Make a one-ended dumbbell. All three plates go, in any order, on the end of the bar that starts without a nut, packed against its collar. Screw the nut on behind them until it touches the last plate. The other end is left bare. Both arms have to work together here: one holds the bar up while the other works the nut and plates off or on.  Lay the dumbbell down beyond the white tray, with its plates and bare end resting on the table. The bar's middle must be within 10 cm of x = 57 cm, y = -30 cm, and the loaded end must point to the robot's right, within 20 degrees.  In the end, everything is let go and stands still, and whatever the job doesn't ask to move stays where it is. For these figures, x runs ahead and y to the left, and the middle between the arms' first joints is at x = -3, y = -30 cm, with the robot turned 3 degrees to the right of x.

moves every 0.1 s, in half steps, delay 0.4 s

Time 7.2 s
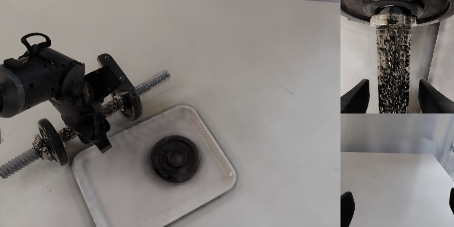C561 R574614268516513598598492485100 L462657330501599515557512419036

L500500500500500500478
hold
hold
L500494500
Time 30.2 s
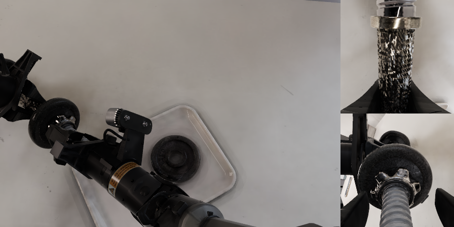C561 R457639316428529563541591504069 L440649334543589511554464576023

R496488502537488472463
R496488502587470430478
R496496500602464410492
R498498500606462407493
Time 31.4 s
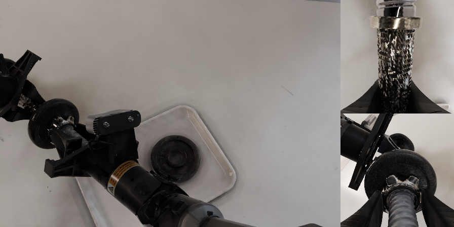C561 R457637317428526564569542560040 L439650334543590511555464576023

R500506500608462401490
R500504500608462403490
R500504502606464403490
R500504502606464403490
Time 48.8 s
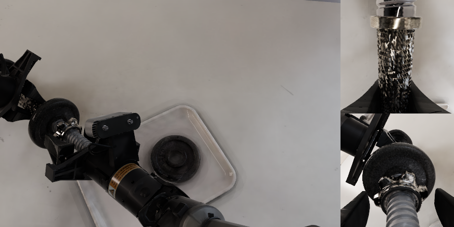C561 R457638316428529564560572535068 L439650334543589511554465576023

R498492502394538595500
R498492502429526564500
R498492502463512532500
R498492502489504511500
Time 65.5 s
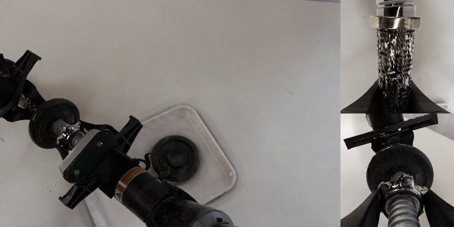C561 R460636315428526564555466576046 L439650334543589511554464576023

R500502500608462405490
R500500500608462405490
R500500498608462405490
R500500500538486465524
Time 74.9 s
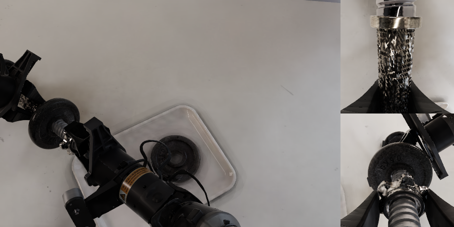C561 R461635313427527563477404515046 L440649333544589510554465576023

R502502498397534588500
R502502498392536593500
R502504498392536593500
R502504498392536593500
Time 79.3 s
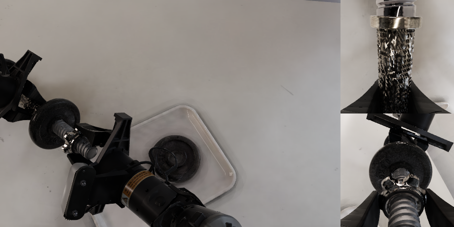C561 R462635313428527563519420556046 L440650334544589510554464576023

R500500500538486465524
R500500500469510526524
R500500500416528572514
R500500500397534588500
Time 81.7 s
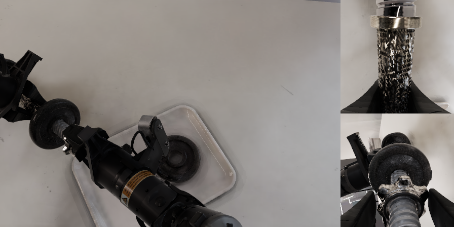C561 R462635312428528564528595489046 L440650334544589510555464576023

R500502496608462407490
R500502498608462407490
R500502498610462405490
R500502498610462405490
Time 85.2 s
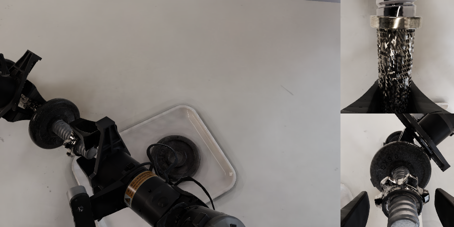C561 R463635312428528563516417554068 L440650334544589511554465576023

R496500496394536595500
R496500496394534595500
R496500496394534595500
R498498498394536595500
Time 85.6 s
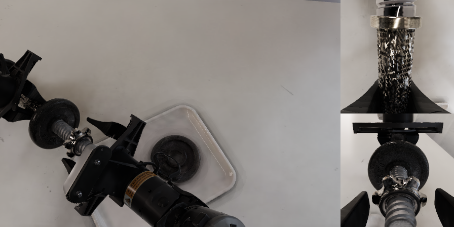C561 R463635312429528564561480577068 L440650334544589511554465576023

R498500498396536592500
R498500498396536592500
R496498498396536594500
R496498498396536594500
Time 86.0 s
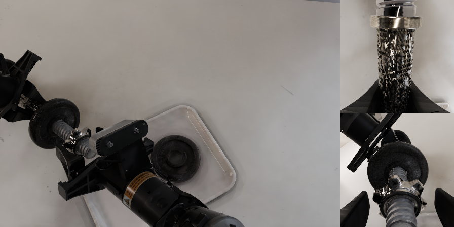C561 R463636312429529564566557548068 L440650334544589511554465576023

R496496498396536594500
R498496498396536594500
R498496498466512534468
R498496500535488474468
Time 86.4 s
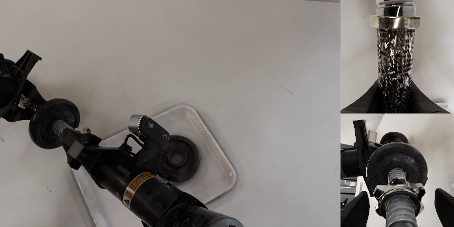C561 R463636311429529563529595489068 L440650334544589511554465576023

R498494500587470430482
R500498498603464414492
R500498498608462409492
R500498498610462407492
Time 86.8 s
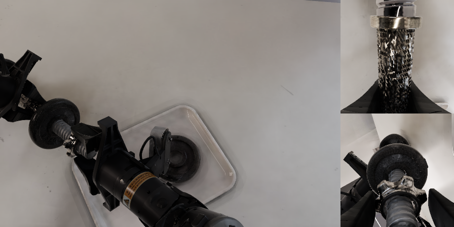C561 R463635311428529563501591459045 L440650334543589511555465576023

R500498498610462407490
R500500496610460407490
R500500496610460407490
R500500496612460405490
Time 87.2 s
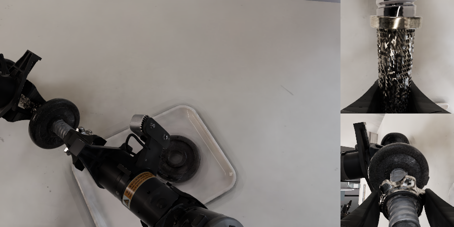C561 R463635312429529564550585518046 L439650334543589511554465576023

R500502496612460403490
R500504496612460403490
R500504496612460403490
R499504494612460403490
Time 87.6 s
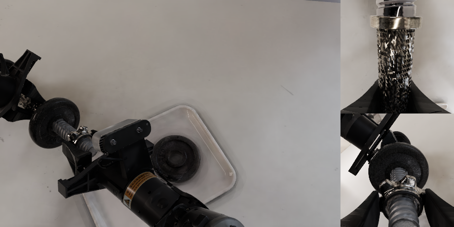C561 R463635312429527564570526566046 L440650334544589511553465577023

R500506496612460403490
R500506496610460403490
R502504498610462403490
R502504498610462403490
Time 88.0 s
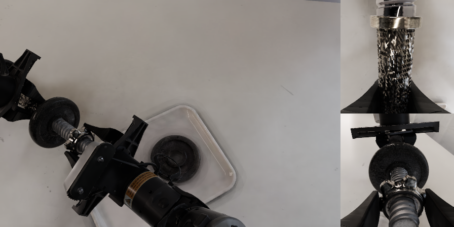C561 R463634312428527564546449573046 L440649334544589511553464577023

R500504498610462405490
R500502498610462405490
R500502500540486465524
R500502500471510525524
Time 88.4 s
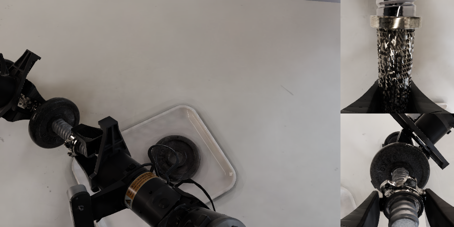C561 R463634311427527563491405530046 L440649334544589511554464577023

R500500500418528572515
R500500500397534588500
R500502500394536593500
R500502500392536593500
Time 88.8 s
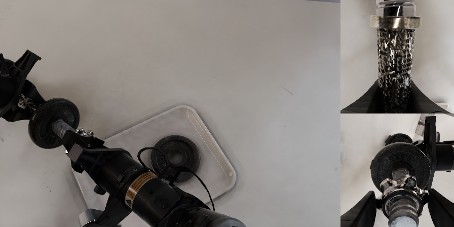C561 R463635311427528563462407497067 L439650334543590511555465576023

R500502498394536593500
R500504498392536593500
R500504498394536593500
R500504498394536593500
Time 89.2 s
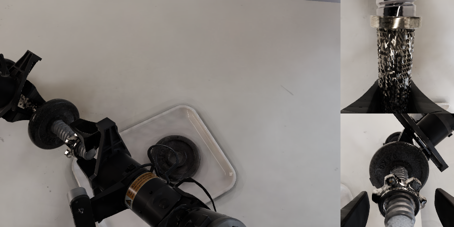C561 R463634311428527563516417554068 L439650334543590511555465576023

R500504498394536593500
R500504498394536595500
R498502496394534595500
R498502496394534595500
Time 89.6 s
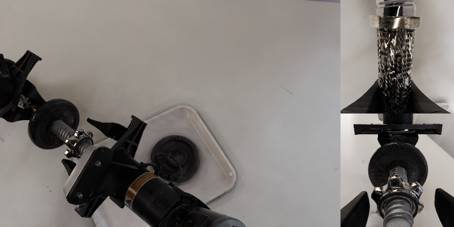C561 R464635312428528564561480577068 L439650334543590511555465576023

R498504496394534593500
R498504496396534592500
R498504496396534592500
R498502496396536592500
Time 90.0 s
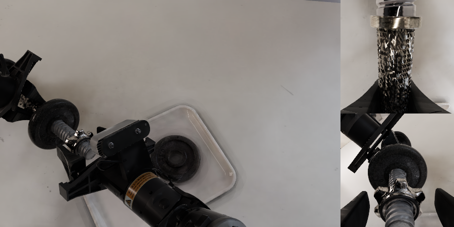C561 R464635312429528564566557548068 L439650334543590511555465576023

R498502496396536592500
R498502496396536592500
R500502498429524562500
R500502498463512532500
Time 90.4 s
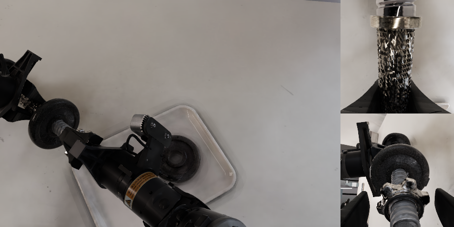C561 R463635311428529564528595489068 L439650334543589511555465576023

R498500498489502511500
hold
hold
hold
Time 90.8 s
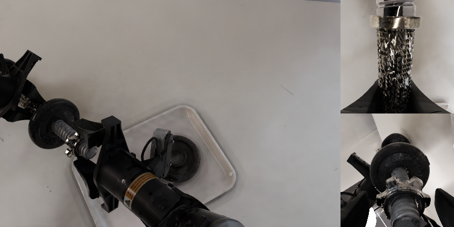C561 R463635311428529563487584447068 L440650334543589511555465576023

R500502498537488470468
R500500498572476440468
R500502498597466417483
R502500500606464409492
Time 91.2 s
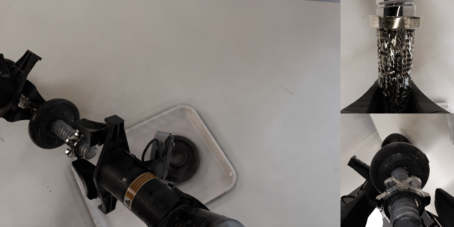C561 R463635311428529563485582445068 L440650334543589511555465576023

R502500498608462407492
R500500498610462407492
R500500498610462407490
R500500498610462407490
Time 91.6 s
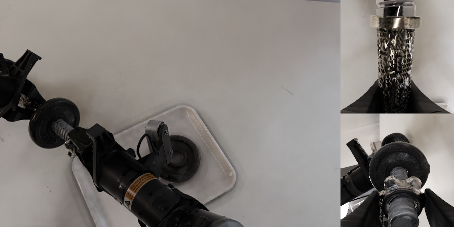C561 R463635311428529564526596486046 L440649334544589511554464576023

R500500498610462407490
R500500498610462407490
R500500498610462405490
R500500498610462405490
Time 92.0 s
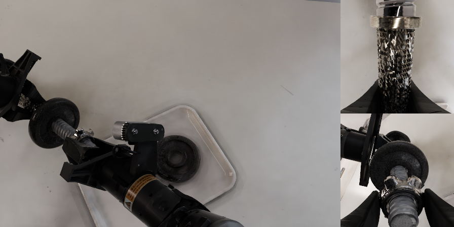C561 R463635311428528564565560547046 L439649334544589511554464576023

R500500498610462405490
R500502498610462405490
R500502498608462405490
R502502498608462405490
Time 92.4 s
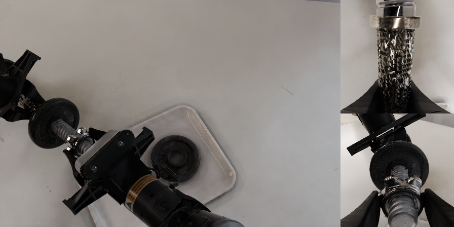C561 R464635311428527564563485577045 L439649334544589511554464576023

R502502498608462405490
R500502498610462403490
R500502498610462403490
R500502498610462405490
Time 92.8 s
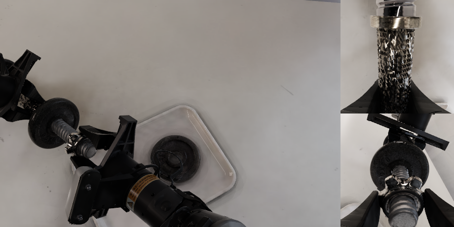C561 R464634311427526563520420556046 L439649334544589511554465576023

R502502500538488465524
R500502500467512526524
R500502500414530572515
R500502500395534588500
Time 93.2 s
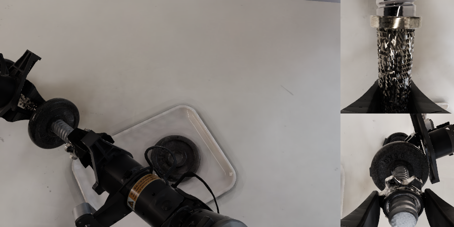C561 R464634311427527563464407498045 L439650334543589511554464576023

R500502498392536591500
R500504498392536593500
R500504498392536593500
R500504498390536593500
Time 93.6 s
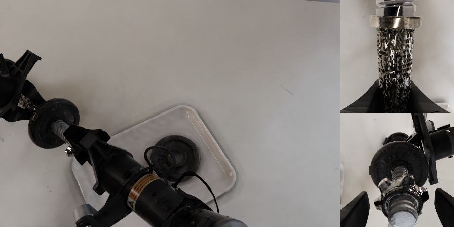C561 R464634311427527563488404526068 L439650334543589511554465576023

R500506498390536593500
R500506498390536593500
R500506496392536593500
R500506496392536593500
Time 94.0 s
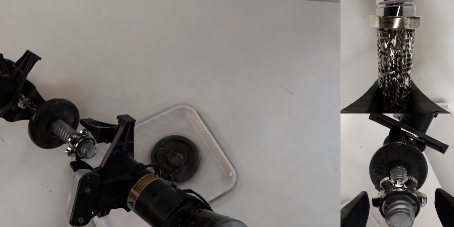C561 R464634311428526564542444571068 L439650334543589511554465576023

R498504496394534593500
R500506496392536593500
R500506496392536593500
R500506496392536591500
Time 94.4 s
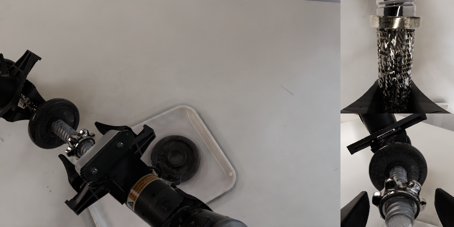C561 R464634311428527564569520569068 L439650334543589511554465576023

R500506498392536591500
R500506498392536591500
R502504498461512533468
R502504498533490472468
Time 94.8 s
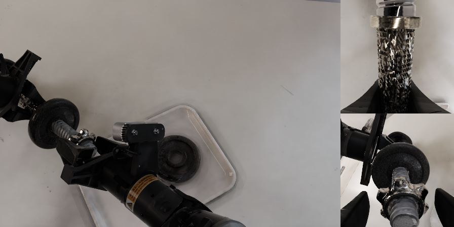C561 R464634310428527564551583522068 L439650334543589511554465576023

R502502500584472428482
R502500500603466412492
R502500500606464409492
R502502498608464407492
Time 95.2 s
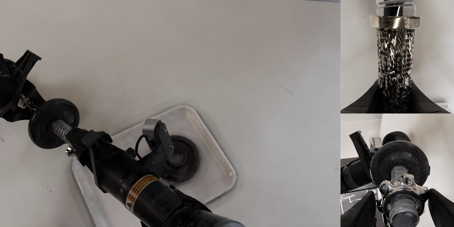C561 R464635310428528563528595489046 L439650334543589511554464576023

R502502498610464407490
R502500498610462405490
R502500500610462407490
R502500500608462407490
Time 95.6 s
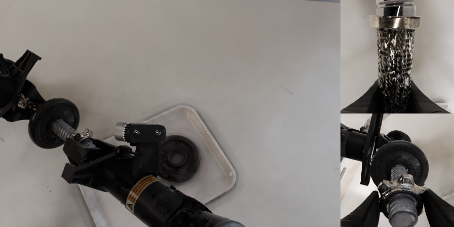C561 R464635310428528564565560547046 L439650334543589511554464576023

R500500498608462405490
R500500498610462405490
R500500498610462405490
R502500498610462405490
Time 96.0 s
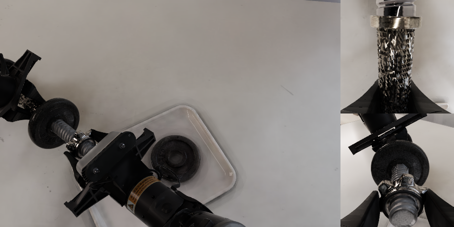C561 R464635310428527563562485577046 L439650334543589511554464576023

R500500498608462405490
R500500498608464405490
R500502498608464405490
R500502496608462405490
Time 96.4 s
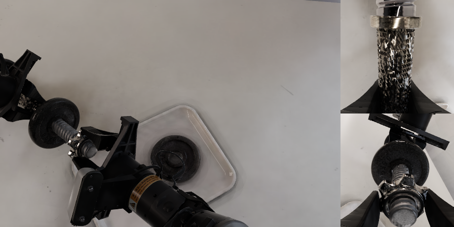C561 R465634310427527563519420556046 L439650334544589511554464576023

R500502496573474435524
R498502496538486465524
R500502498511496489515
hold
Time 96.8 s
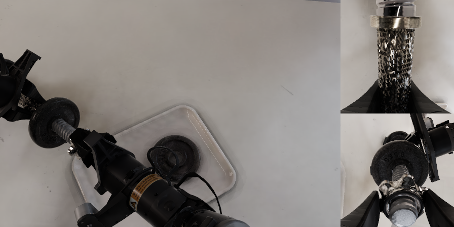C561 R465634310427527563464407498046 L440649334544589511554464577023

hold
hold
hold
hold
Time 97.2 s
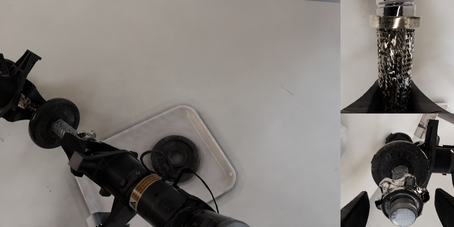C561 R465634310427527563451415480068 L440650334543589511554465576023

hold
hold
hold
hold
R500500500465512530500
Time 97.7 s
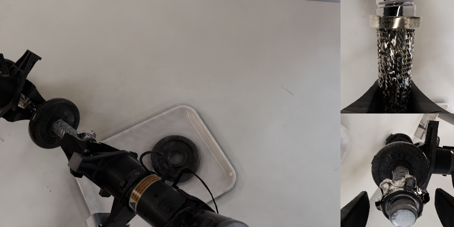C561 R464634310427528562451415480068 L440650334543589511554465576023

R500500500430524560500
R500500500405534583500
R500500500396536590500
R500502500392536593500
R500502500392536595500
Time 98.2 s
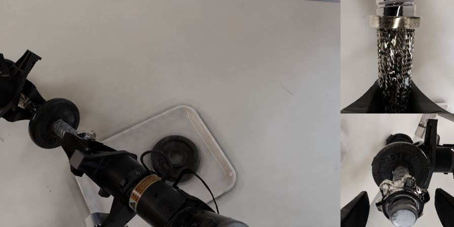C561 R465634310427528563461408496068 L440650334543589511554465576023

R500502500392536593500
R500502500394536593500
R500504498394536593500
R500504498394536593500
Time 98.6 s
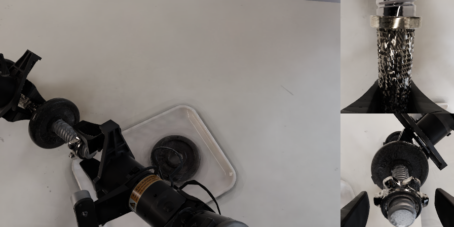C561 R465634310428527563516417554068 L440650334543589511554465576023

R500504498394536593500
R500502498394536595500
R500502498394536595500
R500502498394536595500
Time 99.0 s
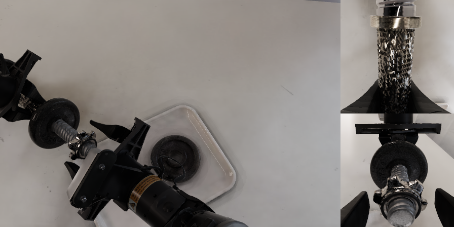C561 R465634310428528564561480577068 L440650334543589511554465576023

R500504498394536593500
R500504498394536593500
R500502500394536593500
R500502500394536593500
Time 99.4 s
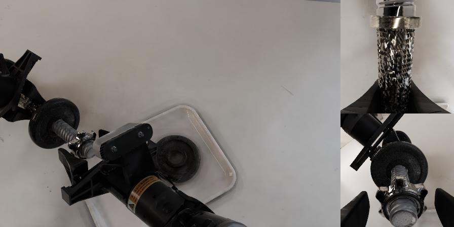C561 R465634310428528564566557549068 L440650334543589511554465576023

R500502500396536592500
R500500500396538592500
R500498502465514532468
R502498502535488474468
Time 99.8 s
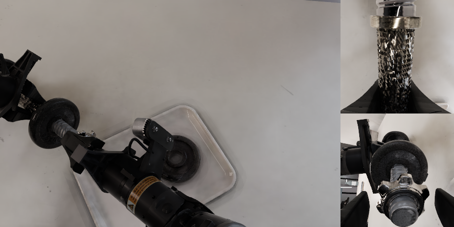C561 R464635310428529563529595489068 L440650334543589511554465576023

R502498502585470430482
R502500500603464414492
R500498500608462409492
R500498500612462407492
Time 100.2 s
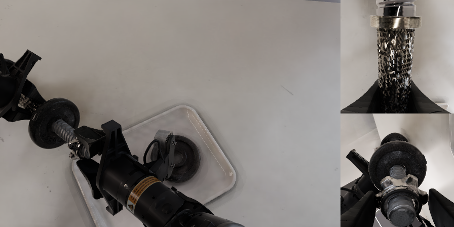C561 R464634309428529563501591459046 L440650334543589511554465576023

R500500500612460407490
R500500500612460405490
R500500500612460405490
R500500498614460405490
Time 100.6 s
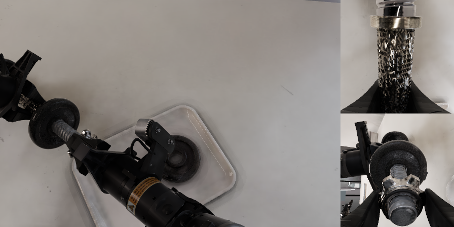C561 R465635309429529564549585517046 L440650334544589511554465576023

R500500498614460405490
R500502498612460405490
R498502500612460405490
R498502500612460405490
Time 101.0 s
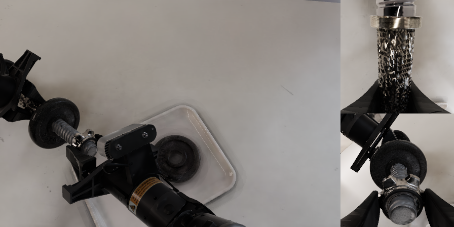C561 R465634310429528564570526566046 L440649334544589511553465577023

R500502500612460403490
R500502498612460403490
R500502498612460403490
R500502500612460405490
